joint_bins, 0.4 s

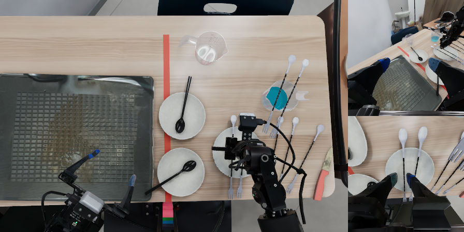R joints 13 29 -21 81 33 -17 -75, 271 -202 67, 12 0 -99, -5 -100 0, 21. L joints 44 -31 -7 122 -10 -22 -4, 228 118 237, 81 -53 -25, -58 -80 -15, 93. Camera 295 11 857, 7 -4 -100, 1 -100 4

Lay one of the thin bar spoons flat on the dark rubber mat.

129 120 125 99 127 140 152 55 128 128 128 128 128 128 128 255
